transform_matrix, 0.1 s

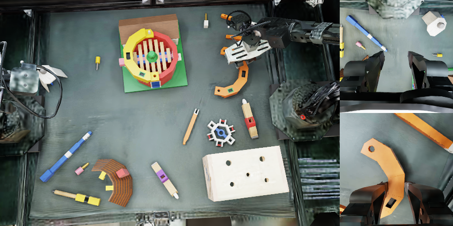R 173 -294 28, 0 -1 -100, 30 -95 1, 27. L 5 331 277, 1 -3 -100, 100 1 1, 38. Camera -191 -26 901, 23 -2 -97, -5 -100 0
right matrix: 0.954 0.301 -0.005 0.173 0.301 -0.954 -0.007 -0.294 -0.007 0.005 -1.000 0.028; gripper: 0.027
left matrix: -0.013 1.000 0.011 0.005 0.999 0.013 -0.033 0.331 -0.033 0.011 -0.999 0.277; gripper: 0.038

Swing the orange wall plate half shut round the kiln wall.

right matrix: 0.954 0.301 0.003 0.175 0.301 -0.954 0.001 -0.292 0.003 0.000 -1.000 0.056; gripper: 0.000
left matrix: -0.013 1.000 0.011 0.005 0.999 0.014 -0.033 0.331 -0.033 0.011 -0.999 0.277; gripper: 0.039
